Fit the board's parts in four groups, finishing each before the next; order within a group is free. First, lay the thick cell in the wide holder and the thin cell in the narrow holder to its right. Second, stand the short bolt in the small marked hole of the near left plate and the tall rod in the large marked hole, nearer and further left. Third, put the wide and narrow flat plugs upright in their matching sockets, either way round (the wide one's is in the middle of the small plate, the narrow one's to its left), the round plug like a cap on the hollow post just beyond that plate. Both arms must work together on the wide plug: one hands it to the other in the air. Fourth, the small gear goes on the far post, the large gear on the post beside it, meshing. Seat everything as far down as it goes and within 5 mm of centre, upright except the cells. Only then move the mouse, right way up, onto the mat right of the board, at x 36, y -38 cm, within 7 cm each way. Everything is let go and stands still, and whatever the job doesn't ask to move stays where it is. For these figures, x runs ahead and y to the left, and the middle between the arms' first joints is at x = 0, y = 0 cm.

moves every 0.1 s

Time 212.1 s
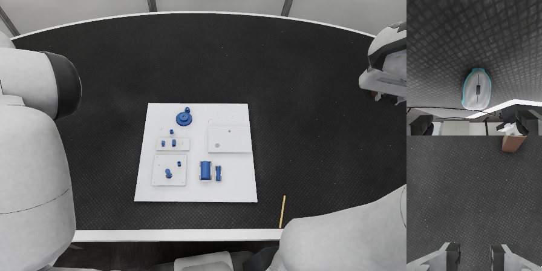C559 R633650372501600503596500473028e576538286 L359686310525568431594500534076e428569312

R509498499497500501500
R507499500497500501500
R506499500497500501500
R506499500497500501500
R506499500497500501500
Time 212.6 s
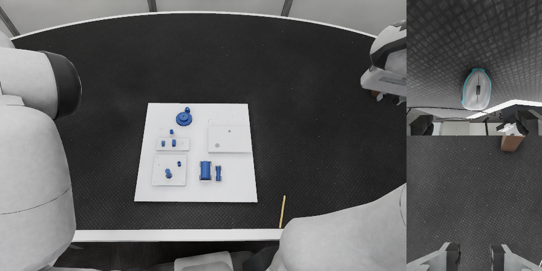C559 R634650372500600501596500473028e576538286 L359685310525568431594500534076e428569311

R505499500
R503500501
hold
hold
hold
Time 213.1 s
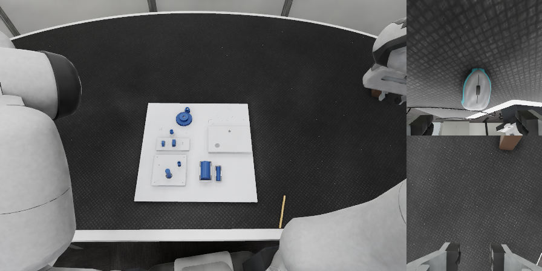C559 R635650372500600500596500473028e576539288 L359685310525568431594500534076e428569311

hold
R498499499
hold
hold
hold
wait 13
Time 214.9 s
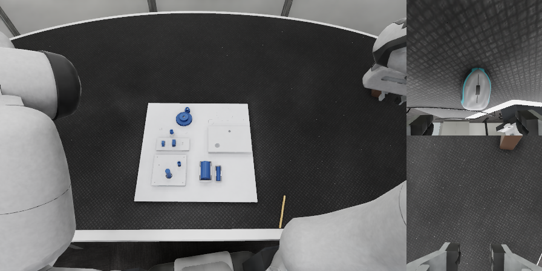C559 R634650372500600500596500473028e576539287 L359685310525568431594500534076e428568311

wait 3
L504509493500499500500
L507518486
L510524480500498500500
L510526478
L508523481
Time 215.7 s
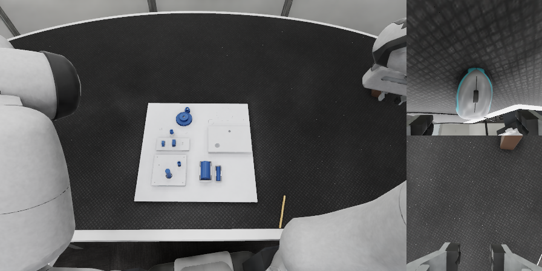C559 R634650372500600500596500473028e576539287 L362690306525568431594500534076e428569311

L505520485
L503517488
L502515490
L501514492
L500513493
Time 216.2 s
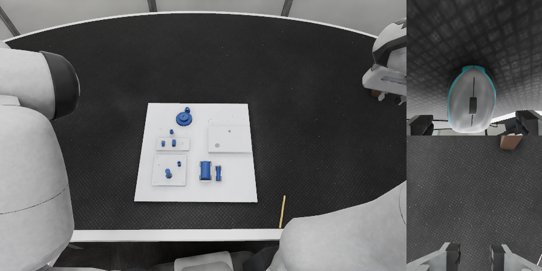C559 R634650372500600500596500473028e576539287 L364695301525568432594500535076e427569312

L500513493
L499513493
L499511495
L498510496
L498510496
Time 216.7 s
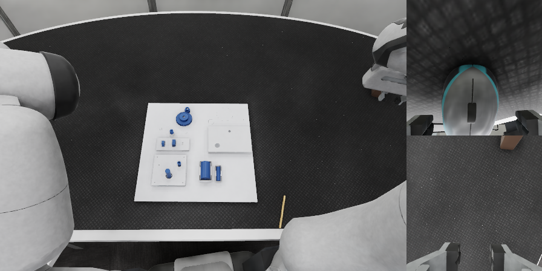C559 R634650372500600500596500473028e576539287 L365697299525568432594500535076e427569312

L498509497
L497509498
L497508498
L497507499
L497507499
L497507499
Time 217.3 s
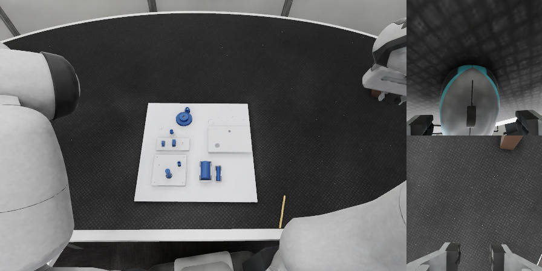C559 R634650372500600500596500473028e576539287 L366697298526569432594500535076e427570312

L497506499
L496505500
L496502501
L496500502
L497499502
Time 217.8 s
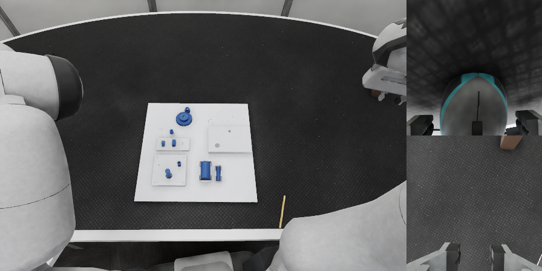C559 R634650372500600500596500473028e576539287 L365699298526568432593501536076e427572313

L498498502
L499498501
L500498500
L501498499
L501498499
L502498499
L502498499
L502498499
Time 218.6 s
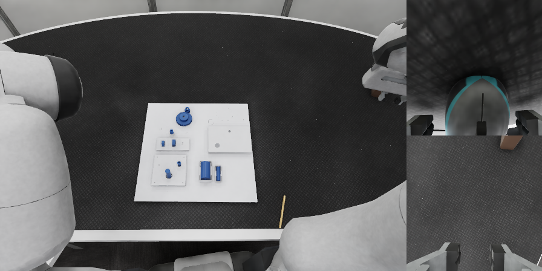C559 R634650372500600500596500473028e576539287 L364699298526569432594500535076e426572314

L502499499
L502499500
hold
L501499500500499500462
L501499500500500500462
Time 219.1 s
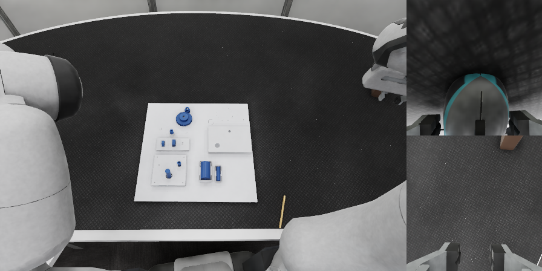C559 R634650372500600500596500473028e576539287 L364699298526568432593500536057e426572314

L501499500500500500475
L499498501500500500487
L500498501500500500487
L500498501500500500488
L500498501
L500498501
L500498501
L499498501
L499498501
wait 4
L498490506
L496480513
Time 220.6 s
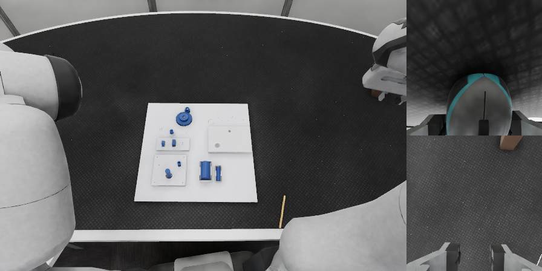C559 R634650372500600500596500473028e576539287 L364698299527568432593500537051e426571313

L492468526
L490460536
L501463540
L514469539
L522478533
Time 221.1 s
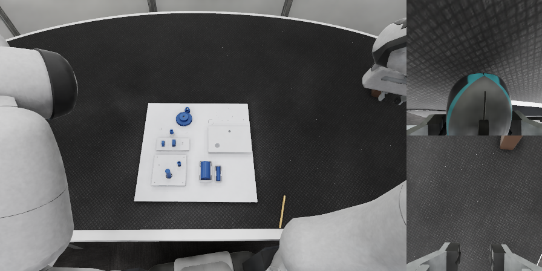C559 R634650372500600500596500473028e576539287 L362686310528569433593497536051e427567310

L532486527498500502490
L538491523498500502490
L542494521498500502490
L534497515
L536497514
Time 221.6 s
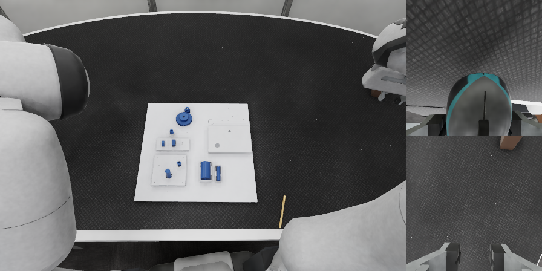C559 R634650372500600500596500473028e576539287 L374681320527568431594498534051e433564308

L539498514
L545498515500498502490
L539499512501498502490
L541499512501498502490
L543498512501497502490
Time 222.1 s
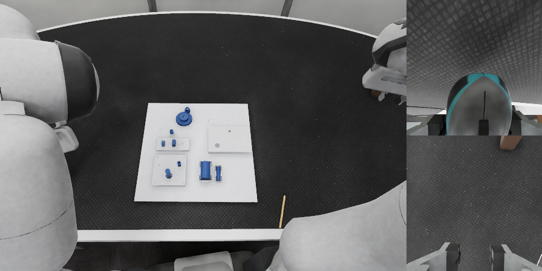C559 R634650372500600500596500473028e576539287 L387680328525568431594499533051e438561306

L547498514500497501490
L538499511500497501490
L539499511
L541499513500497502490
L546498515500497502490
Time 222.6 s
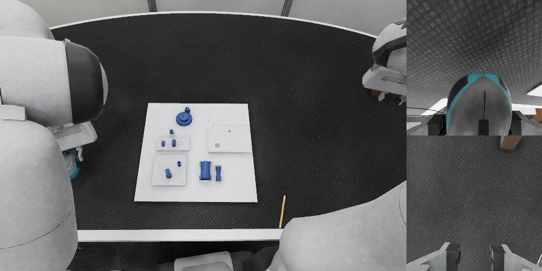C559 R634650372500600500596500473028e576539287 L401679334526568431594499534051e442559305

L538498512
L539498512
L541499512
L546499514
L537499511
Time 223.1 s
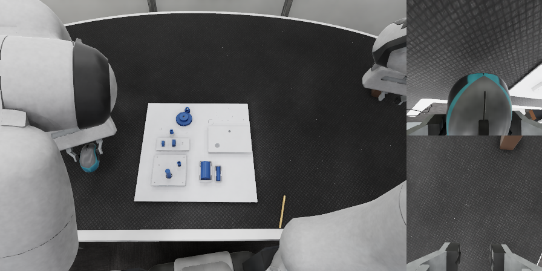C559 R635650372500600500596500473028e576539287 L415678339526568431594499534051e446557303

L539499510
L541500509
L547500509
L539500508
L541500506
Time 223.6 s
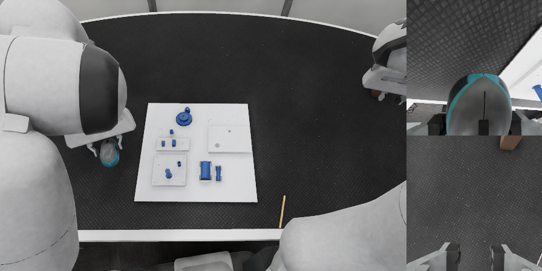C559 R635650372500600500596500473028e576539287 L429677343526568431594499534051e449557301

L542500505
L547501504
L539501503
L541501503
L542501503
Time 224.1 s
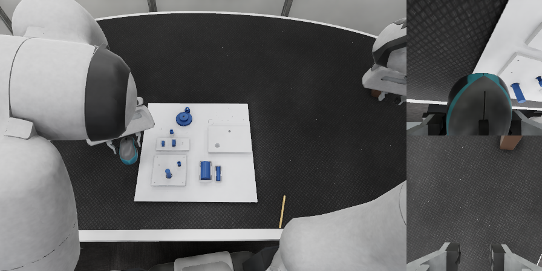C559 R635650372500600500596500473028e576539287 L443677345526567431594498534051e453556300

L547502504
L538502503
L540502503
L542503504
L547503504501498502490
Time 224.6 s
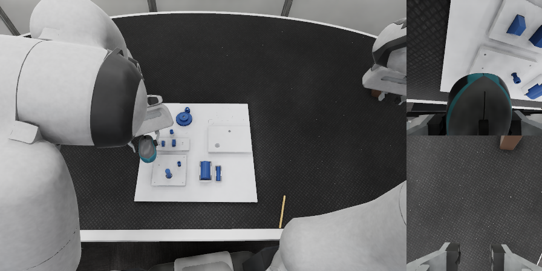C559 R635650372500600500596500473028e576539287 L458677346526567431594498534051e456556299

L539503504
L540503504501498503490
L542504504501498503490
L547505505501497503490
L538506505501498503490
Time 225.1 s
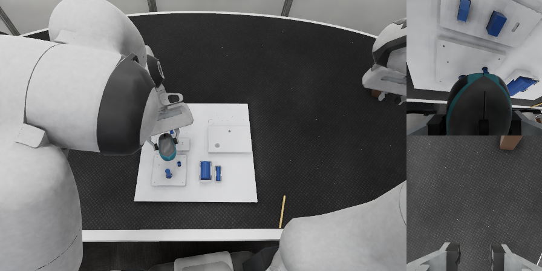C559 R635650372500600500596500473028e576539287 L473676347526567430594498533051e460556298

L540507505501498503490
L542508506501498503490
L547509507501497503490
L539511507501497503490
L540513507501498503490
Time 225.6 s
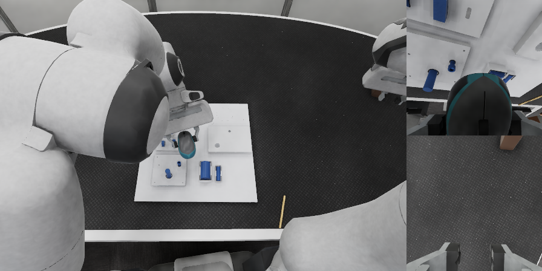C559 R635650372500600500596500473028e576539287 L488674348526567431594498533051e463557298

L542514508500498503490
L548514508500497503490
L540514508501497503490
L542514507501498503490
L544513508501497503490
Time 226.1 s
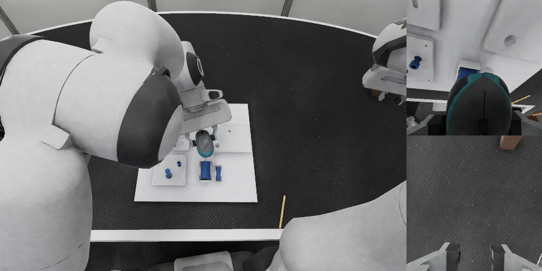C559 R635650372500600500596500473028e576539287 L502674349526567430595498533051e467560299

L549513509501497503490
L540513508501497503490
L542514508501498503490
L544514508500497503490
L550514509500497503490
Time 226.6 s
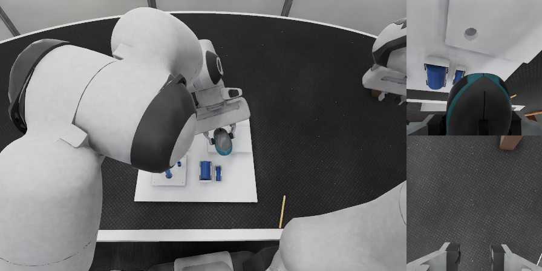C559 R635650372500600500596500473028e576539287 L516674351526567431595498533051e471563300

L542514508500497503490
L544514507500497503490
L546513507500497503490
L551512508500497502490
L542512507500497502490
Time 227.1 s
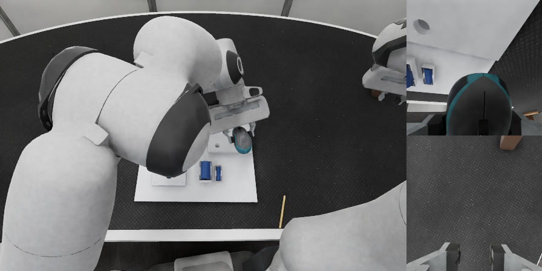C559 R635650372500600500596500473028e576539287 L531674353525568431594498533051e476568302

L544513507499498502490
L546513507499497502490
L551512508499497502490
L542512507499497502490
L544512506498498503490
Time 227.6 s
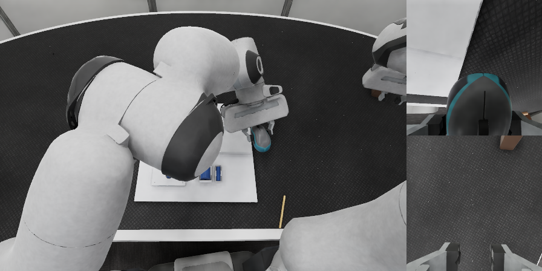C559 R635650372500600500596500473028e576539287 L545675355525569432594498533051e481574304

L547511506498498502490
L552511507498498502490
L544511506498497502490
L545513506498497502490
L547515507498497502490
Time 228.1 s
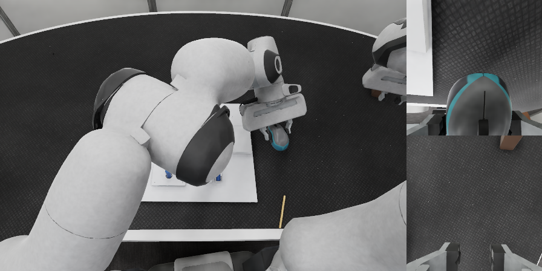C559 R635650372500600500596500473028e576539287 L559675356525569432595498532051e485582306

L552516508498497502490
L543515507499498502490
L543523506499498502490
L542530506499498502490
L535528506499497502490
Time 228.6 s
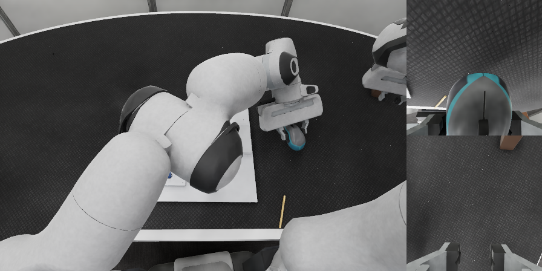C559 R635650372500600500596500473028e576539287 L571677357524569431595499532051e490594307

L527536506499497501490
L519540506499497501490
L515540505499497501490
L511531504499497502490
L509527504499497502490
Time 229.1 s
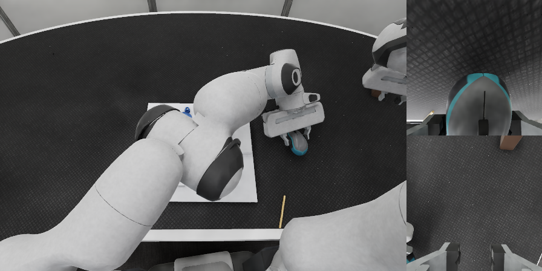C559 R635650372500600500596500473028e576539287 L577688358524568431595499532051e492610309

L508523504499497502490
L507522503
L506522503
L505520502
L504519502
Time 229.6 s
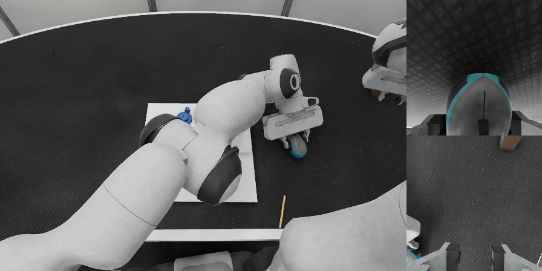C559 R635650372500600500596500473028e576539287 L578693358524568431595499532051e493617309

L503518502
L503514502
L503513502
L503512502500497501490
L503512502500497501490
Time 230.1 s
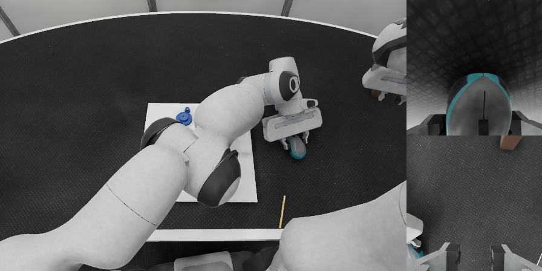C559 R635650372500600500596500473028e576539287 L578695358524568431595499532051e493620309

L502512502500497501490
L503511502500497501490
L503510502500497501490
L503510503500497501490
L503510503500497501490
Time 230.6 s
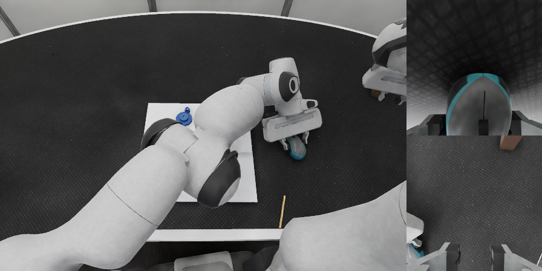C559 R635650372500600500596500473028e576539287 L579696358524568431595499532051e493621309

L502510502500497501490
L502509502
L501506501
L502503502
L502500501e500503499
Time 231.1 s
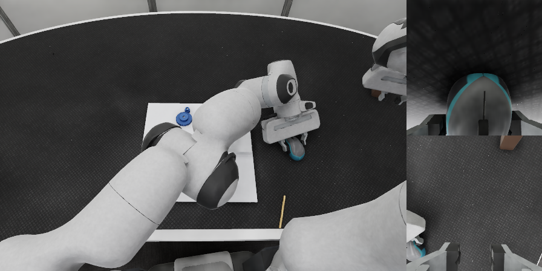C559 R635650372500600500596500473028e576539287 L578699359525567431594500534051e492624309

L502499501
L502499500
hold
hold
hold
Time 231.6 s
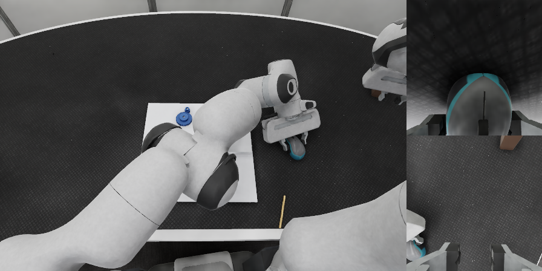C559 R635650372500600500596500473028e576539287 L579698359525568431594500535051e492624309

hold
hold
hold
L499500501500500500520
L499500501500500500520
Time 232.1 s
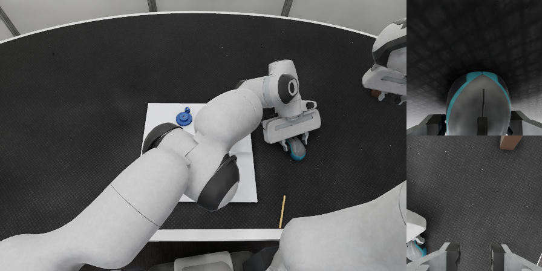C559 R635650372500600500596500473028e576539287 L579698359525568431594500535052e493624309

L499499500500500500517
hold
hold
hold
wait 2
L498489502
